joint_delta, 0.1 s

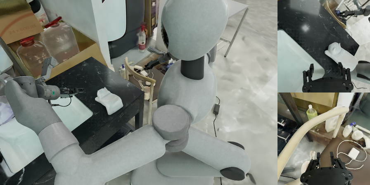R joints -16 22 40 -87 -4 24 56, 384 -498 -168, 76 16 -63, 21 -98 1, 28. L joints -83 48 67 -77 -39 62 -80, 471 152 131, 0 -69 -73, -83 -41 38, 70. Camera -16 503 723, 28 -60 -75, -91 -42 0

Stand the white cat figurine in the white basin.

R491488488530489469486499 L467468557513460491499500
